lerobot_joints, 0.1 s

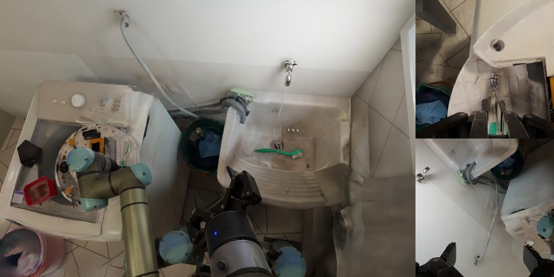R joints 87 -133 72 -77 -68 -44, 168 19 915, 68 35 -64, -65 68 -32, 88. L joints 115 -113 121 -105 -88 21, 259 489 441, 9 10 -99, -8 99 9, 15. Camera 85 -52 1413, 34 18 -92, 13 -98 -14
{"right_j1.pos": 87.2, "right_j2.pos": -132.8, "right_j3.pos": 72.1, "right_j4.pos": -76.5, "right_j5.pos": -67.6, "right_j6.pos": -44.3, "right_grip.pos": 100, "left_j1.pos": 114.9, "left_j2.pos": -113.3, "left_j3.pos": 121.2, "left_j4.pos": -105.5, "left_j5.pos": -87.7, "left_j6.pos": 21.5, "left_grip.pos": 17}

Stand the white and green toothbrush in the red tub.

{"right_j1.pos": 87.2, "right_j2.pos": -132.8, "right_j3.pos": 72.1, "right_j4.pos": -76.5, "right_j5.pos": -67.6, "right_j6.pos": -44.3, "right_grip.pos": 100, "left_j1.pos": 115.0, "left_j2.pos": -113.1, "left_j3.pos": 121.5, "left_j4.pos": -105.8, "left_j5.pos": -87.8, "left_j6.pos": 21.6, "left_grip.pos": 18}
